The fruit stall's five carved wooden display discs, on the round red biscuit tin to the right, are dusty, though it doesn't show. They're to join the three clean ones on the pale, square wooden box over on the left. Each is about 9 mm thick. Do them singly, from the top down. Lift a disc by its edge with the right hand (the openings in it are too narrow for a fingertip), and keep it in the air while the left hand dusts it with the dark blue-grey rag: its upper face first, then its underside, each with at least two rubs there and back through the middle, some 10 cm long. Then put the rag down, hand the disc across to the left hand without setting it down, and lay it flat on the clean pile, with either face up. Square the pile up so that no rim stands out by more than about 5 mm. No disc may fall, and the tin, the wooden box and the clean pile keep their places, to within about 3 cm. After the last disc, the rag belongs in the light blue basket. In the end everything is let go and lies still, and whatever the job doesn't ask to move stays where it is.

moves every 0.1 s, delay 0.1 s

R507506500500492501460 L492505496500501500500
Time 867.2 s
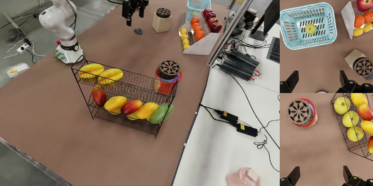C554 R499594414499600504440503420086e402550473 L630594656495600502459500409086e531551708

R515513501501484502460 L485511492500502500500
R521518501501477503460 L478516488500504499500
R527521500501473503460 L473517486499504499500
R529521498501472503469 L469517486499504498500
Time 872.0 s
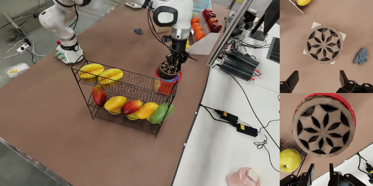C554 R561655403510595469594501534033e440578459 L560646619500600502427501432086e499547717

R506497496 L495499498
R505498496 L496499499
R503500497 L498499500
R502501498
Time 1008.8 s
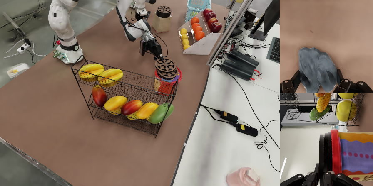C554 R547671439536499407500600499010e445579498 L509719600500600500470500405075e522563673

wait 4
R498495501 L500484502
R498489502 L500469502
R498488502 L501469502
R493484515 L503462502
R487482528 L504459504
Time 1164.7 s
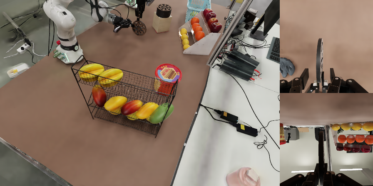C554 R499682557591500459541501591010e421576533 L508664551499600500458500409049e519566668

L500498502
L500499502
L500499503
L500499503
L500499503
L500499503
L500500503
L501514504
L502528505
L502531504
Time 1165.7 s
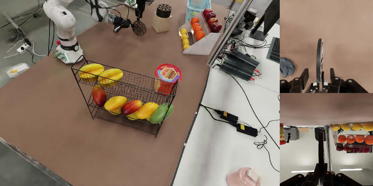C554 R499683557591500459541501591010e421576533 L509665553500600501458501409049e519566667

L501530500
L500522496
L500514494
L500509493497499500500
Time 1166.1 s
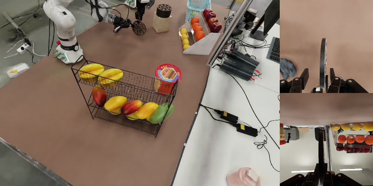C554 R499683557591500459541501591010e421576533 L509671554500600503458502409049e520567667

L500507493497499500500
L499507493497499500500
L499507495
L499505497499500500460
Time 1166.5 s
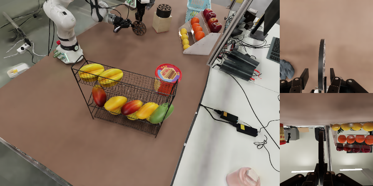C554 R499683557591500459541501591010e421576533 L509672553500600501458501409049e520567667

L500503498499500500460
L500501499500500500460
L500499500500500500463
L500499500500500500474
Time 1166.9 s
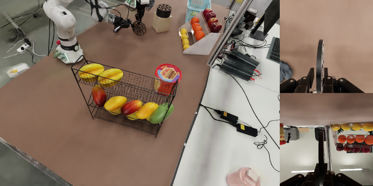C554 R499683557591500459541501591010e421576533 L509673553500600500458500409016e520568666

L500499500500500500484
L500499501500500500489
L500499501500500500489
L500499501500500500489
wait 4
R500500501500500500522
